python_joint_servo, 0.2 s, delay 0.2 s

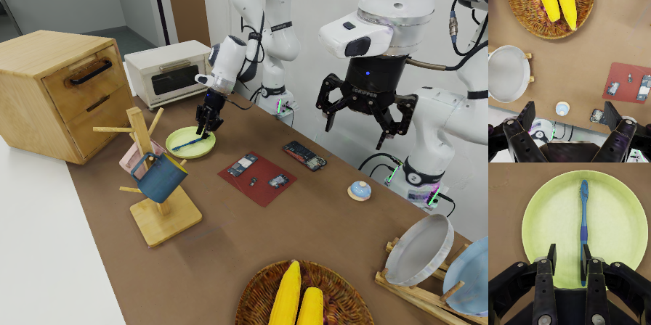R joints 1 2 16 -142 -49 168 63, 537 -179 50, 52 1 -86, 4 -100 1, 35. L joints 1 -7 -5 -99 -3 88 -19, 501 370 340, -5 -2 -100, 31 -95 0, 89. Camera 898 574 638, -44 -60 -67, -80 59 0
right.servo_j([0.010, 0.042, 0.283, -2.485, -0.858, 2.936, 1.105])
right.gripper.move(0.035)
left.servo_j([0.009, -0.120, -0.094, -1.729, -0.051, 1.534, -0.335])
left.gripper.move(0.089)

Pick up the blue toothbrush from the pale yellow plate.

right.servo_j([0.008, 0.075, 0.269, -2.467, -0.973, 2.957, 1.210])
